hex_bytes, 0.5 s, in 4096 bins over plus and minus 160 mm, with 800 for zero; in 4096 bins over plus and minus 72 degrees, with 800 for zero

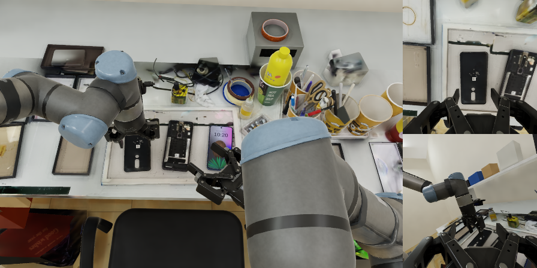R 26 658 324, -78 0 63, 59 34 73, 88. L -145 803 424, 0 100 -2, 100 0 10, 72. Camera 856, 4 87 50, 100 -4 0

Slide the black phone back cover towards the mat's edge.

8008008008008008000008008057F87FD7F67FB018
